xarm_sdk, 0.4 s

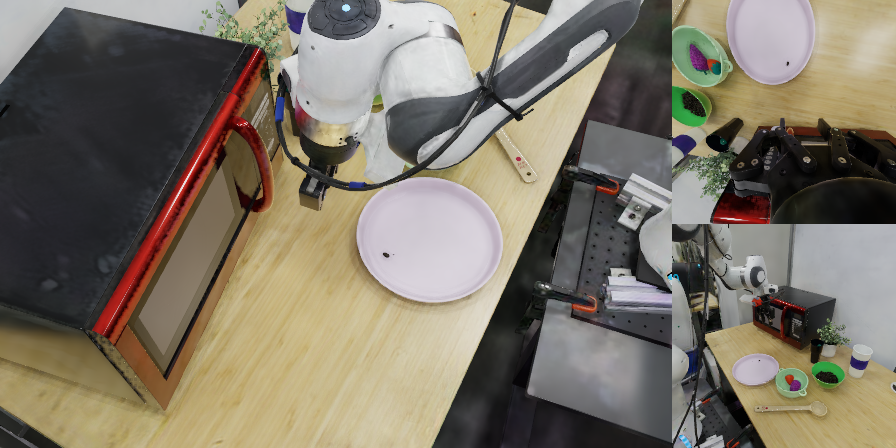R 549 206 208, 11 -8 -99, -1 100 -8, 60. Camera 339 714 972, 19 -50 -84, -94 -35 0
arm.set_servo_cartesian([548.5, 206.4, 208.0, -175.5, 6.2, -178.8])
arm.set_gripper_position(583)

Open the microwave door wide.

arm.set_servo_cartesian([608.2, 188.8, 245.6, -179.6, 5.9, -177.7])
